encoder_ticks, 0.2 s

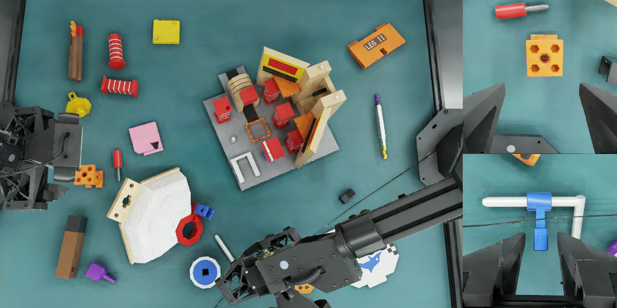R joints 26 27 1 -1 59 -100, -195 -50 34, -1 2 -100, -58 82 2, 26. L joints -17 -37 57 7 56 -22, -42 275 116, 0 -25 -97, -100 -3 0, 59. Camera -158 14 784, 21 -3 -98, 0 -100 3
2339,2355,2055,2033,2724,906,26,1860,1622,2701,2129,2681,1794,59

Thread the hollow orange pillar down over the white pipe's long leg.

2340,2355,2057,2033,2726,907,26,1863,1640,2707,2131,2657,1793,57
